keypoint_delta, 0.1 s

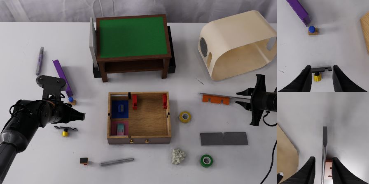R 349 934 446, -44 77 46, -13 45 -88, 22. L -223 834 358, 7 91 41, 98 1 -19, 27. Camera 972, 0 89 45, 100 0 0

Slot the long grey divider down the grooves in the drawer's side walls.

R500500500499502497501498505 L500500500504500499496500501
